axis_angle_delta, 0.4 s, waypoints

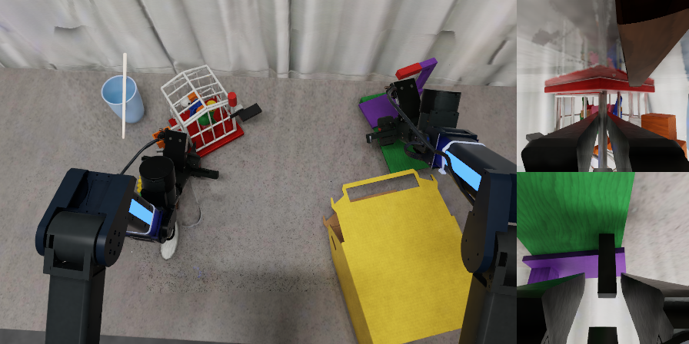R 595 -278 75, 63 15 -77, -24 97 0, 34. L 550 171 44, 89 -20 -42, 22 98 0, 10. Camera 138 -3 873, 39 2 -92, 2 -100 -2

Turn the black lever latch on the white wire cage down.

right position: 0.1 -0.2 0.1; rotation: -0.40 -0.17 0.90 0.7; gripper: 3.8
left position: -0.5 -1.0 0.0; rotation: 0.02 0.25 -0.97 2.4; gripper: 2.5
